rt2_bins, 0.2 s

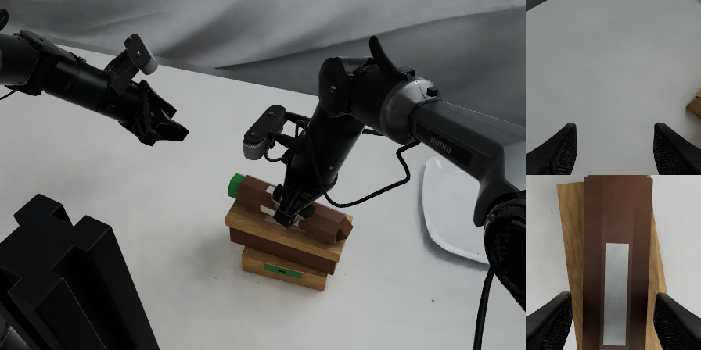R 300 4 143, 5 25 -97, 99 -17 0, 56. L 378 228 169, 51 -52 -68, -71 -70 1, 51. Camera -100 -86 616, 66 23 -72, 32 -95 0

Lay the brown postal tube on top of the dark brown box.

0 139 115 144 132 124 120 111 128 128 128 128 128 128 121
